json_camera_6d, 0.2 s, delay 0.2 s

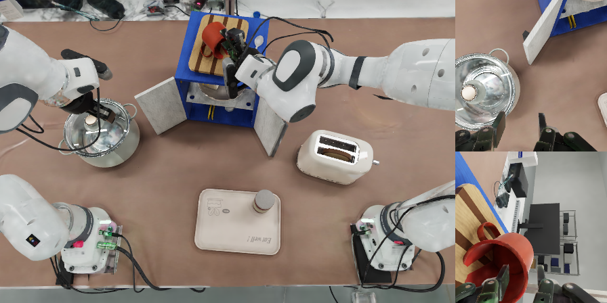R -5 -337 800, -52 -72 46, -10 -49 -87, 36. L -340 -97 745, 7 19 98, 92 38 -14, 40. Camera 1036, 0 -35 -94
{"right": {"position": [-0.005, -0.337, 0.800], "rotation": [-0.847, 0.497, -0.187, -0.096, -0.488, -0.867], "gripper": 0.036}, "left": {"position": [-0.340, -0.097, 0.745], "rotation": [0.394, -0.907, 0.148, 0.916, 0.376, -0.140], "gripper": 0.040}}

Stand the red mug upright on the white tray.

{"right": {"position": [-0.015, -0.345, 0.807], "rotation": [-0.840, 0.510, -0.187, -0.095, -0.477, -0.874], "gripper": 0.035}, "left": {"position": [-0.340, -0.097, 0.745], "rotation": [0.394, -0.907, 0.147, 0.916, 0.375, -0.141], "gripper": 0.040}}
